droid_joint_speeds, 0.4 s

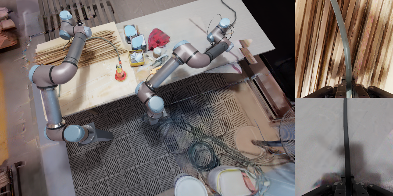R joints 21 -25 43 -131 -92 -188, 453 -1152 28, 11 -38 -92, -88 -46 9, 11. L joints 67 -38 48 -104 -90 53, 822 100 101, 6 -3 -100, 97 26 5, 10. Camera -219 -160 1247, 27 -9 -96, -34 -94 0

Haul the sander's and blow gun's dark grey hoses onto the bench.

[0.00, -0.07, 0.02, 0.06, 0.01, -0.01, 0.60, 0.00, -0.03, -0.08, 0.13, 0.00, 0.00, 0.60]
